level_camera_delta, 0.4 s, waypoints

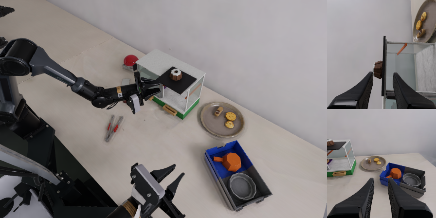R 31 465 160, 69 24 68, 70 2 -72, 23. L -27 500 511, 96 1 28, -1 100 -1, 35. Camera 698, 0 78 63, 100 0 0

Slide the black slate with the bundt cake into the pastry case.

R502505495498503502501 L505495497501500498501
